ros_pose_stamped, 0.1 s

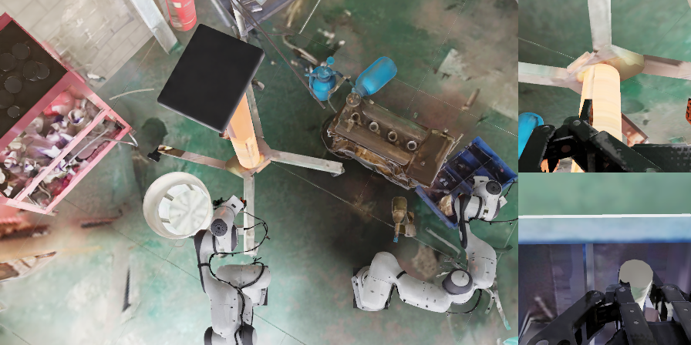R 408 -803 58, -1 0 -100, -65 76 1, 22. L 349 363 404, 48 1 -88, -1 100 1, 87. Camera 1 7 2567, 21 10 -97, 2 -99 -10
right_pose: {position: {x: 0.4081, y: -0.8034, z: 0.0580}, orientation: {x: 0.346, y: -0.938, z: -0.003, w: 0.005}}
right_gripper: {position: 0.0220}
left_pose: {position: {x: 0.3493, y: 0.3625, z: 0.4041}, orientation: {x: -0.006, y: 0.969, z: 0.006, w: 0.246}}
left_gripper: {position: 0.0872}

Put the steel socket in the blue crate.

right_pose: {position: {x: 0.4102, y: -0.8043, z: 0.0585}, orientation: {x: 0.346, y: -0.938, z: -0.002, w: 0.004}}
right_gripper: {position: 0.0002}
left_gripper: {position: 0.0878}
